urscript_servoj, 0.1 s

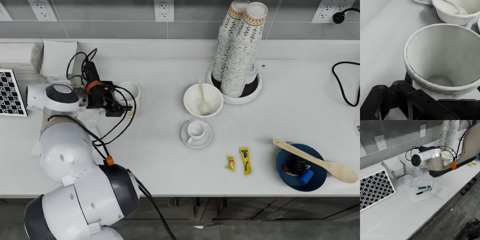R joints 24 40 2 -87 -62 106 -56, 707 115 100, 33 -77 -55, -92 -40 1, 80. Camera 122 -73 1075, 46 -1 -89, 0 -100 1
servoj([0.4230, 0.6961, 0.0301, -1.5132, -1.0877, 1.8483, -0.9810])
rq_move(22)

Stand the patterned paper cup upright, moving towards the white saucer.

servoj([0.4659, 0.6198, 0.0422, -1.6337, -1.0445, 1.7622, -0.8735])
rq_move(20)
